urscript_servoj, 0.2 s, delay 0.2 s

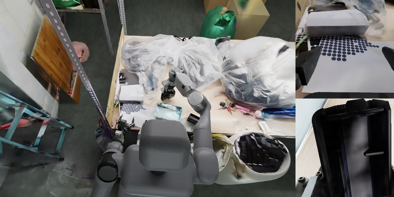R joints 29 85 -100 31 37 12 -71, 654 -90 61, -5 7 -100, 86 52 -1, 43. L joints 100 -73 -31 -128 -12 11 0, 416 220 120, 95 -13 -28, -14 -99 -2, 88. Camera -125 46 1282, 52 3 -85, 7 -100 2
servoj([0.5116, 1.4804, -1.7471, 0.5352, 0.6478, 0.2017, -1.2345]) # right
rq_move(132) # right
servoj([1.7417, -1.2717, -0.5442, -2.2269, -0.2015, 0.1909, -0.0012]) # left
rq_move(0) # left

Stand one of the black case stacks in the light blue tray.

servoj([0.6334, 1.3153, -1.6491, 0.9281, 0.6421, -0.1986, -1.1651]) # right
rq_move(255) # right
